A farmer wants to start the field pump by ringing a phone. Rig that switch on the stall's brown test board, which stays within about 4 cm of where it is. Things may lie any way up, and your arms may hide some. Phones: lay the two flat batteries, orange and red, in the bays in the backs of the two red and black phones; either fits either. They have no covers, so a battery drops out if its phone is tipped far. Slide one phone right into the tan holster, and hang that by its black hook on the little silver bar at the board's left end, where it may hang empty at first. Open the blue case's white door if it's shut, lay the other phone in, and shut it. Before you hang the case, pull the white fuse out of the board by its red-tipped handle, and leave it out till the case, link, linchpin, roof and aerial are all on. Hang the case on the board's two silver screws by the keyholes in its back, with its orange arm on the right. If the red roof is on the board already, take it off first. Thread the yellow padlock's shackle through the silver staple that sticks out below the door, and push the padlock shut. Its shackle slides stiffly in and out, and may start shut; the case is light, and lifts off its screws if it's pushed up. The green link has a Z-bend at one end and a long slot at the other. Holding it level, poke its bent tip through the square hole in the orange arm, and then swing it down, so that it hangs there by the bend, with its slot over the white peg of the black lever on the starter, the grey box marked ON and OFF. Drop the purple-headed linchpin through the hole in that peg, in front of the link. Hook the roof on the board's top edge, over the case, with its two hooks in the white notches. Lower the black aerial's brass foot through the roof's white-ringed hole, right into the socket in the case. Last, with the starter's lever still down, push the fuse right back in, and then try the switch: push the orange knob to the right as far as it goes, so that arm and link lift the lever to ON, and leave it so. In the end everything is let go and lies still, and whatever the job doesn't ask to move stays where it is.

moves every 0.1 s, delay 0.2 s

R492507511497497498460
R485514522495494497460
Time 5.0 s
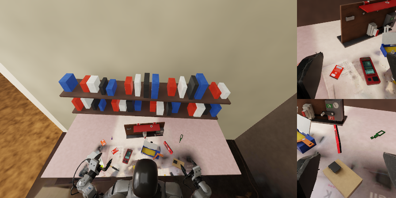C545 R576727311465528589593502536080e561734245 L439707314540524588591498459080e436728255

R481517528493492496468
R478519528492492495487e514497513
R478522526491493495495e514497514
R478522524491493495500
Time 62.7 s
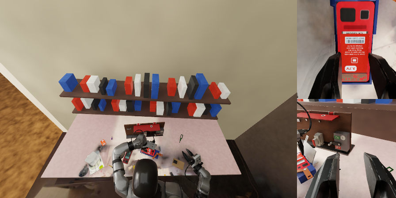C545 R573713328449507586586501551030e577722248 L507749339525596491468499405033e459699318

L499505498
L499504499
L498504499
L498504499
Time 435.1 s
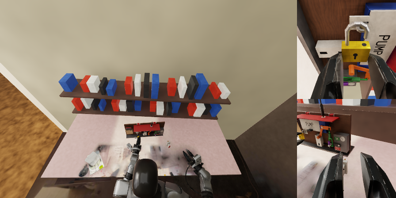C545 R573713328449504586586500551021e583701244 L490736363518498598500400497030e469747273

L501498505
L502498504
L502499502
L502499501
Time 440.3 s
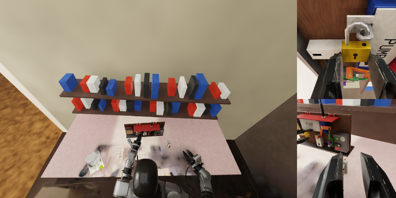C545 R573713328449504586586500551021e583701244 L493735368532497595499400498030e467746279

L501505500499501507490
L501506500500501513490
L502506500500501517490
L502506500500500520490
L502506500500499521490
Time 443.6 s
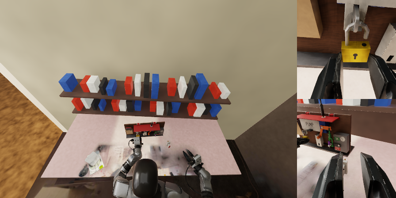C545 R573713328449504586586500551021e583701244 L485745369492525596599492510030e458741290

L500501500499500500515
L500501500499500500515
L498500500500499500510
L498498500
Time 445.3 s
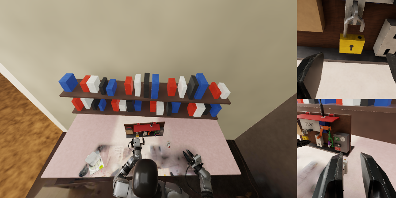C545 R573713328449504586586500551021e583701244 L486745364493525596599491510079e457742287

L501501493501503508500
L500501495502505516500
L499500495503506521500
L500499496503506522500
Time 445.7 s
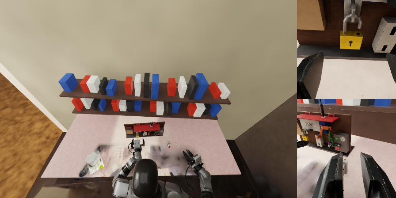C545 R573713328449504586586500551021e583701244 L486744362493524597600496508079e456742286

L500497498504507522500
L500497498504507522500
L500497498504507522500
L500496498504507522500
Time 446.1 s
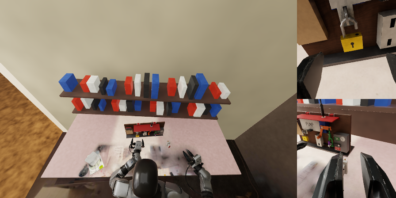C545 R573713328449504586586500551021e583701244 L484743361495515599597525501079e451739287

L500497499504507522500
L499497499504507522500
L499497499504506522500
L499497499503506523500
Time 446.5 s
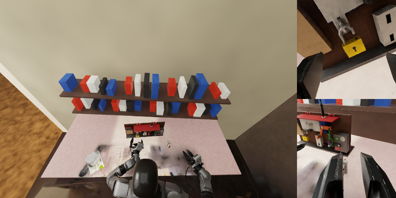C545 R573713328449504586586500551021e583701244 L484741361499508600588547497079e447736289

L499498499503506523500
L498498498503505523500
L498499498502505523500
L498499499502504523500
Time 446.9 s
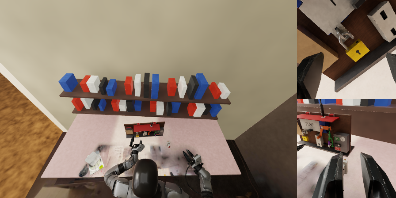C545 R573713328449504586586500551021e583701244 L484740361507502600570571494079e443731292

L498500499502504523500
L497501499502504524500
L496501499502503524500
L496501499502502524500
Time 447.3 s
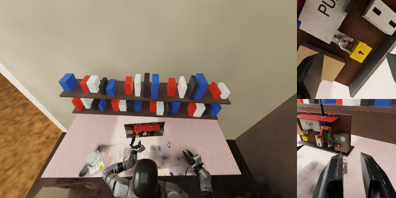C545 R573713328449504586586500551021e583701244 L485739361512501599551586493079e441728294

L496501499502502524500
L494501499503501524500
L494502499503501524500
L494502500503500524500
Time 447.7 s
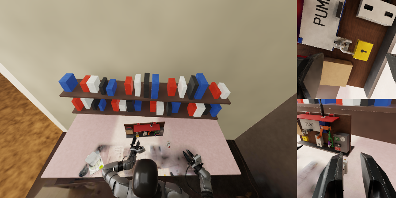C545 R573713328449504586586500551021e583701244 L485738360516501599525597495079e440724297

L494501500502500516500
L494502500501499508500
L495501500500499503500
L496499502
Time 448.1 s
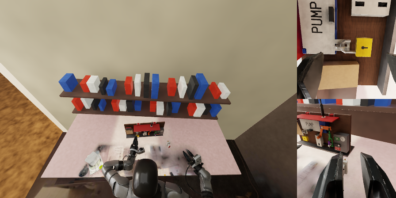C545 R573713328449504586586500551021e583701244 L484739360518501598503600499079e441721300

L496499502
L496498502
L496498502
L497499502
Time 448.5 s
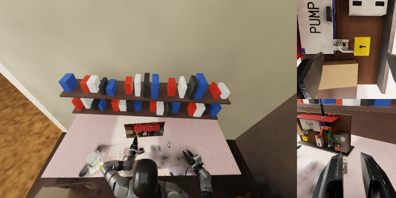C545 R573713328449504586586500551021e583701244 L484739360519501598501600498079e440721300

L498499501
hold
hold
hold
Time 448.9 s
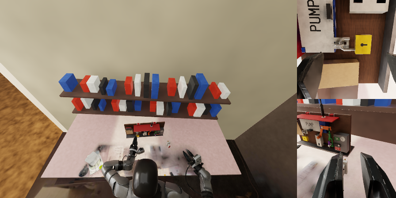C545 R573713328449504586586500551021e583701244 L483739360518501598501600499079e440720300

hold
L500500504
L500499507
L501499510
L502500509500499500500
L501501507
L500501506
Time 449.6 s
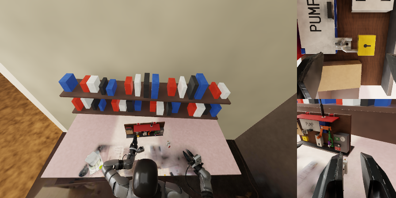C545 R573713328449504586586500551021e583701244 L483738363517500599500600500079e441720301

L500500507
L501500507
L501500506
L501501505
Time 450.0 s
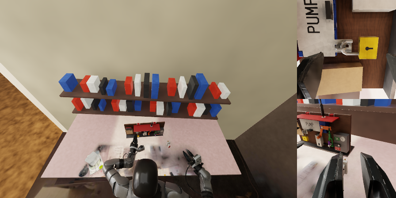C545 R573713328449504586586500551021e583701244 L483738365516500599500600500079e442720302

L501500505
L501500506
L501500505
L501500505
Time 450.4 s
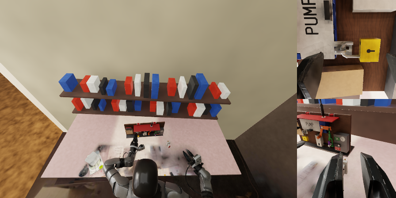C545 R573713328449504586586500551021e583701244 L483738367516500599500600500079e442720303

L502499505
L502499506
L501499506
L501499505
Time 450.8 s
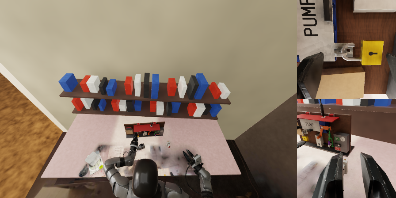C545 R573713328449504586586500551021e583701244 L484738368516501599500600500079e443719303

L501499504
L501499503
L501499502
hold
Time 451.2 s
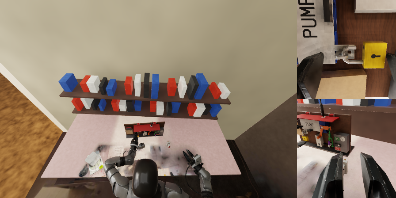C545 R573713328449504586586500551021e583701244 L484738370516501599500600499079e443719304

hold
hold
L501500501500499499460
L500500500500499499460
L499500500500499500466
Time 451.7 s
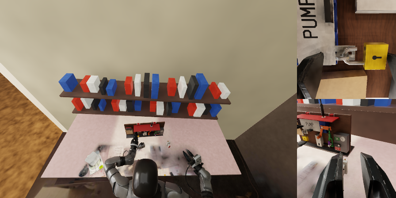C545 R573713328449504586586500551021e583701244 L484737370516501599500600499072e443719304

L498500500500500501485
L498502500499500501490
L499502499499500501490
L499502500499499501490
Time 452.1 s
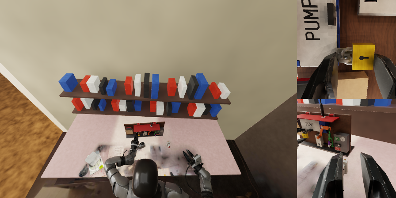C545 R573713328449504586586500551021e583701244 L485737370517500599501600500042e444719304

L499502500
L499502500
L499502500
hold
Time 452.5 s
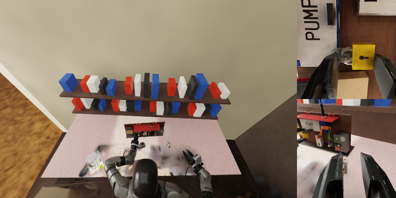C545 R573713328449504586586500551021e583701244 L484737370516500599501600500042e444719304

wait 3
L499501499500500500519
L499501499500500500519
L501499499501501499512
L504496500
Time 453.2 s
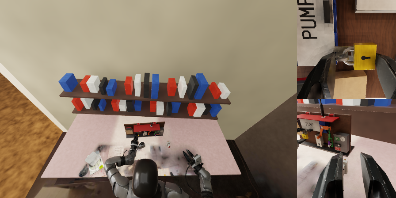C545 R573713328449504586586500551021e583701244 L483738370514502599499600498058e444719304

L503496500
L502497500
L501497500
L501498500
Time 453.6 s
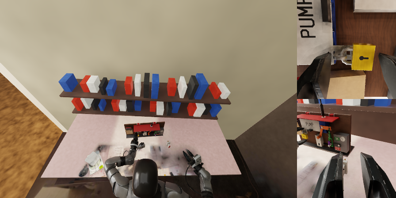C545 R573713328449504586586500551021e583701244 L484738370516501599500600499059e444719304

L500498496
L500499493
L500499491
L499499491
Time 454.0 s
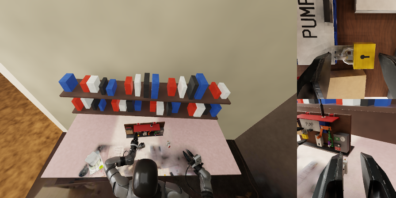C545 R573713328449504586586500551021e583701244 L484738369516501599501600499059e443719304

L499499491
L499498492
L499498494
L499499495
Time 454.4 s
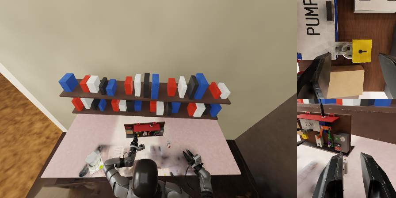C545 R573713328449504586586500551021e583701244 L483738366516501599501600499059e442720302

L500500495
L500500494
L499500494
L499500494
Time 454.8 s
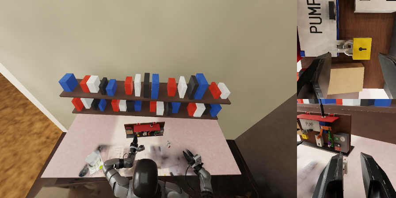C545 R573713328449504586586500551021e583701244 L483737364516500599501600499059e442720302

L499500495
L500500495
L500500494
L499500494
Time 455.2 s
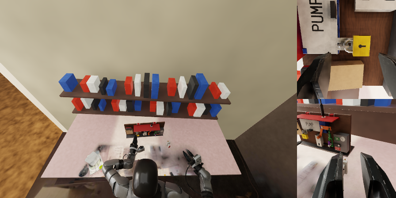C545 R573713328449504586586500551021e583701244 L483737363516500599501600500059e441720301

L499500494
L500501494
L500501495
L500501497
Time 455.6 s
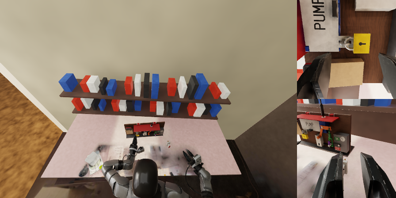C545 R573713328449504586586500551021e583701244 L482737361516500599501600500059e441720300

L500501498
L500502498
L500502498
L500502498
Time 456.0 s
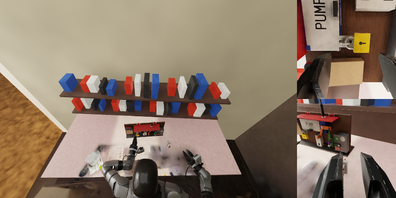C545 R573713328449504586586500551021e583701244 L482737360516500599501600500059e440720300

hold
hold
hold
hold
hold
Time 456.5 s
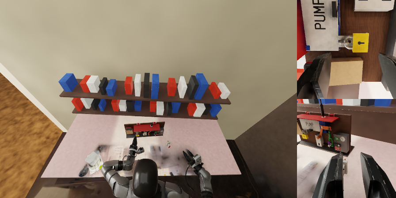C545 R573713328449504586586500551021e583701244 L482737360516500599501600500059e440721299

Le500511491
Le500522480
L501495502e503527474
L501489505503500500500
L499494503
L497502500
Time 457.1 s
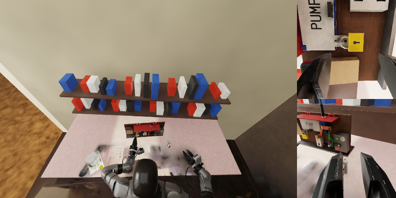C545 R573713328449504586586500551021e583701244 L483738360516501599501600499059e440726294

L497507498497499500500
L498505498
L500503499
hold
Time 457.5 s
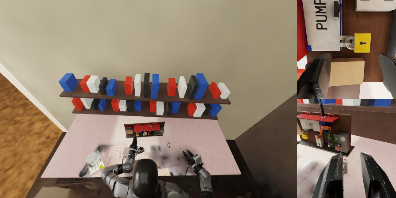C545 R573713328449504586586500551021e583701244 L482737360516500599501600500059e440727293

hold
hold
hold
R497504503499501500510 L499500499499500498500
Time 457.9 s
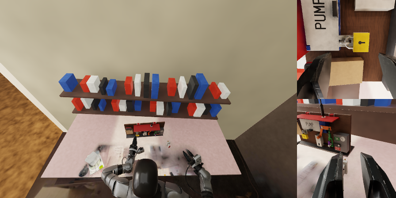C545 R573713328449504586586500551021e583701244 L482737360516500599501600499059e440728292

R494509506497502499510 L497499498499500496500
R491514507495502499506 L496499497498501494500
R490514508495501498500 L496497497498501493500
R491514508495502498500 L496496497499501493500
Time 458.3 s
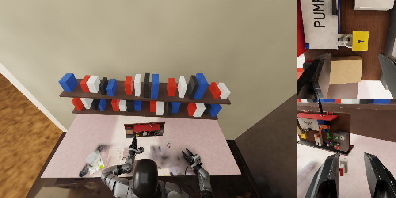C545 R573715328451506587587502549030e584701244 L482737360516501599503600498059e440728292

R491515507495502498500 L497496497499501493500
R490515507495502498500 L497497497499501493500
R492511505496501499500 L498497498499501495500
R492511505496501499500 L498497498499501495500
